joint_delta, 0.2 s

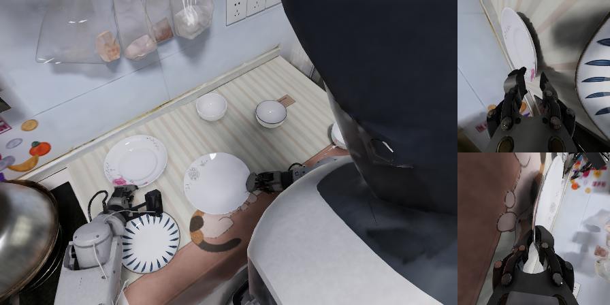R joints -99 -40 55 -120 -155 -11 1, 307 -71 46, 60 67 -44, 29 33 90, 4. L joints 72 -40 -60 -96 137 -24 9, 494 245 58, 68 -43 -59, -50 31 -81, 25. Camera 44 193 815, 44 -31 -84, -58 -81 0

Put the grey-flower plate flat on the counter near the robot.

R513492486520489509483496 L500500500500500500500499
